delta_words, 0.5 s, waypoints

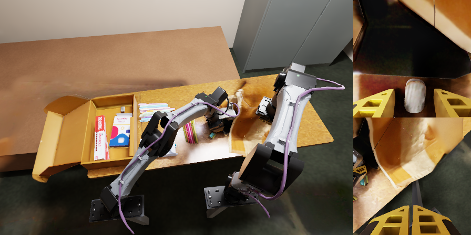R 319 616 371, 9 99 13, 83 0 -56, 0. L 185 833 481, 41 91 7, 19 -1 -98, 35. Camera 854, -2 85 53, 100 2 0

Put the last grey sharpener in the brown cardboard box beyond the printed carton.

R left 1 down 1 tipaway 0 L left 2 down 7 near 2 tipaway 0 close 13
